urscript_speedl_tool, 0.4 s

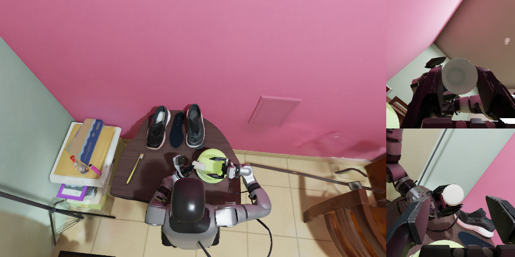R 104 958 329, -99 -11 5, 10 -53 84, 69. L 34 980 349, 57 -81 14, -57 -51 -64, 38. Camera 1205, 2 87 49, 100 -2 0

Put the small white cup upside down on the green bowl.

speedl(in_tool([-0.016, -0.012, 0.055, 0.00, 0.00, 0.01]), a=5) # right
rq_move(38) # right
speedl(in_tool([0.000, 0.000, 0.000, 0.01, -0.01, 0.00]), a=5) # left
rq_move(178) # left
